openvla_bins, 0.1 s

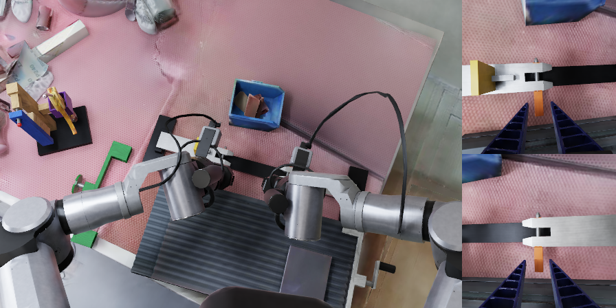R 131 88 1081, 0 -8 100, 95 30 3, 35. L -34 41 1096, 23 -10 97, 95 23 -20, 34. Camera 1105, 0 -32 -95

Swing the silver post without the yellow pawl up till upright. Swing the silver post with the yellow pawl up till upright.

128 128 130 128 128 128 84 128 129 130 128 128 128 83
